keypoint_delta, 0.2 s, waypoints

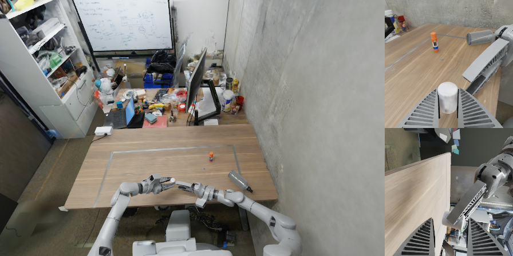R -107 1157 567, -93 15 33, -16 -99 -3, 60. L -153 1153 592, 70 56 45, 51 5 -86, 34. Camera 1286, -1 73 68, 100 2 0

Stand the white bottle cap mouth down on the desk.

R526497502501494501506509514 L483508497488498529484500511
